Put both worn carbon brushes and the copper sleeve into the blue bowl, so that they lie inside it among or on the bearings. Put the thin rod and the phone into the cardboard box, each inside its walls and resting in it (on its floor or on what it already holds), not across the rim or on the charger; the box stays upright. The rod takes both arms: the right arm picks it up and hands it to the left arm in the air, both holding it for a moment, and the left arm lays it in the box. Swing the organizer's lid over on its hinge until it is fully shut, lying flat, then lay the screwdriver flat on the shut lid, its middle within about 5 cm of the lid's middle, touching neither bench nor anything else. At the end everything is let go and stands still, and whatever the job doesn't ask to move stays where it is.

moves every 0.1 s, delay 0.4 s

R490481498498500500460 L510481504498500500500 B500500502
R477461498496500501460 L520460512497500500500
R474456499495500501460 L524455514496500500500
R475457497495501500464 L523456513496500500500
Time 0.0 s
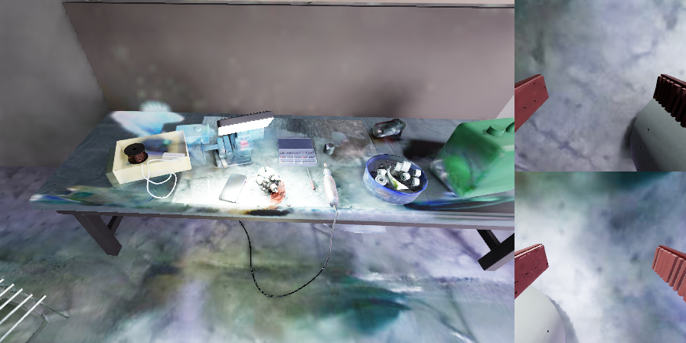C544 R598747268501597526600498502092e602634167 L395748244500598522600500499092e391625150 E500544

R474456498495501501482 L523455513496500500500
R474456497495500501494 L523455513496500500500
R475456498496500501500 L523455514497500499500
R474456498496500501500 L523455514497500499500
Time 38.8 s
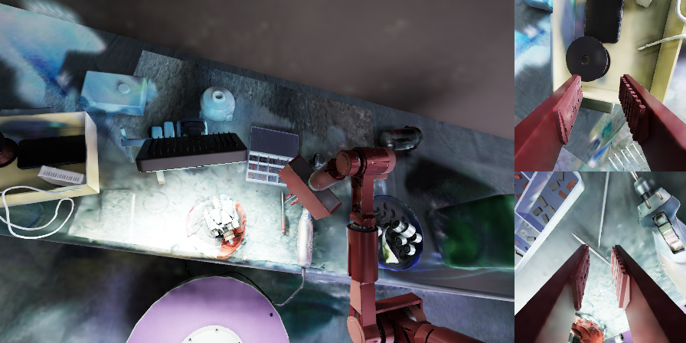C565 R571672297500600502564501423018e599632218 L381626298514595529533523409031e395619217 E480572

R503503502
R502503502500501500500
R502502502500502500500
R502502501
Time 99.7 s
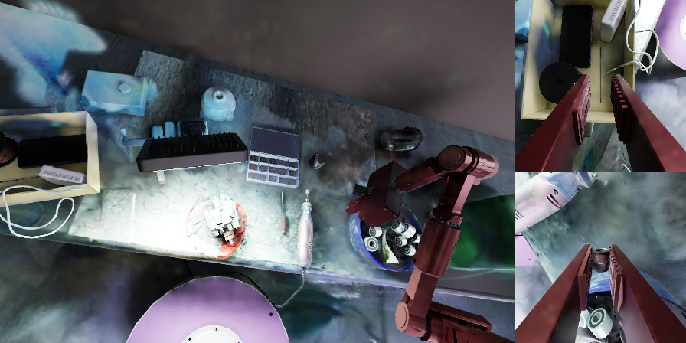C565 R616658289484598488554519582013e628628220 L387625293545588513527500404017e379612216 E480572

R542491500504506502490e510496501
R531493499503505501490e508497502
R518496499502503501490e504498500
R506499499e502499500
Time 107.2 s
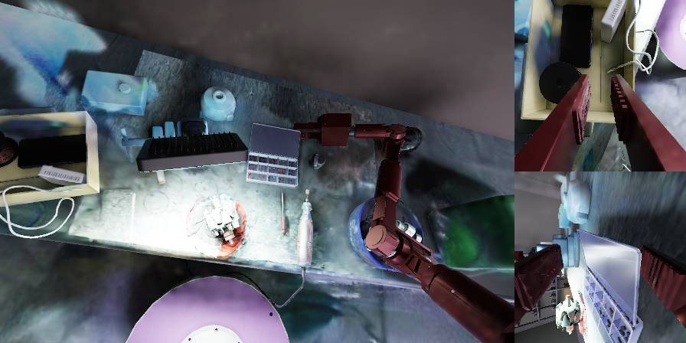C565 R577666355411544514546588512063e613625259 L387625293545588513527500404017e379612216 E480572

R502495491516493497492
R502495491515492498492
R502496490515492498493
R501496490516493497493
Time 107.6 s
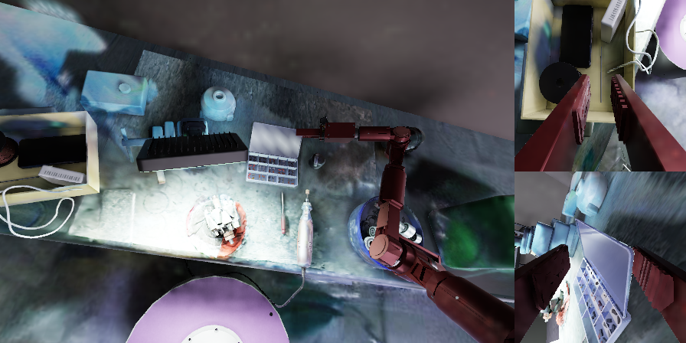C565 R577663351411543514545580540050e616626254 L387625293545588513527500404017e379612216 E480572

R500496490517494497495
R501497490517493497494
R501499490516493497495e508502486
R500499491516494497494
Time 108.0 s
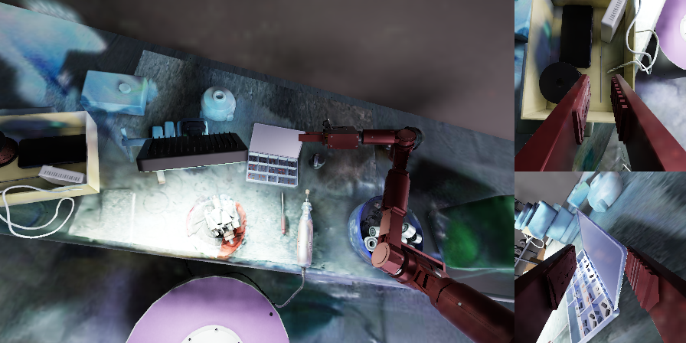C565 R578661347411543514542565563039e618627250 L387625293545588513527500404017e379612216 E480572

R501499491516494497495
R501499491516493497494
R500499490516493497495
R499500489516494497500
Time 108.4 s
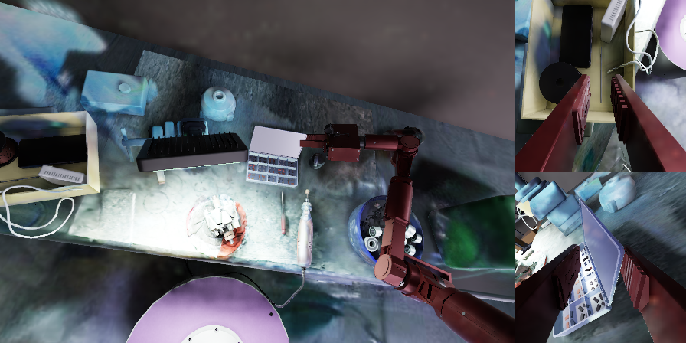C565 R578660342411543516536544582032e619629244 L387625293545588513527500404017e379612216 E480572

R499500487516494496500
R500501488516494496500
R500501490516494497500
R500501490516494497500
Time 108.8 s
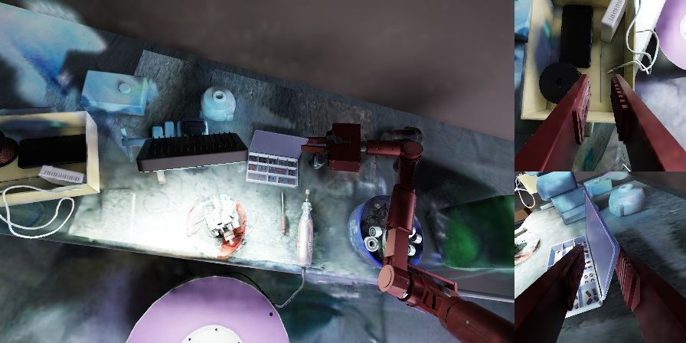C565 R578659339412543518529520594026e621629238 L387625293545588513527500404017e379612216 E480572

R500502490517494496500
R500503491516494496500
R500503491516494496500
R500503491516493495500
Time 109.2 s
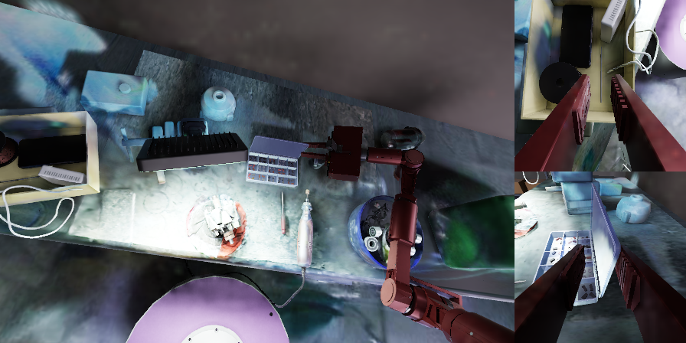C565 R578659334412543521520493598026e622630231 L387625293545588513527500404017e379612216 E480572

R499503490515493495500
R499504489514493495500
R500506488514493494500
R500504492509495496500
